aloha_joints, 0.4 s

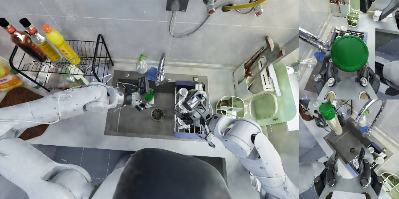R joints -24 -36 47 -126 -2 3 62, 387 -39 319, 34 76 -55, 88 -46 -8, 64. L joints 141 20 -141 -124 2 -15 -11, 398 86 279, 36 -81 -46, -91 -41 1, 49. Camera 185 38 931, 31 9 -95, 28 -96 0
[2.460, 0.350, -2.456, -2.162, 0.028, -0.268, -0.189, 0.41, -0.411, -0.632, 0.812, -2.194, -0.027, 0.056, 1.074, 0.53]

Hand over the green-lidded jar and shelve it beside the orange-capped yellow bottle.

[2.429, 0.254, -2.449, -2.185, 0.029, -0.268, -0.236, 0.06, -0.483, -0.536, 0.855, -2.221, 0.010, 0.068, 1.014, 0.26]
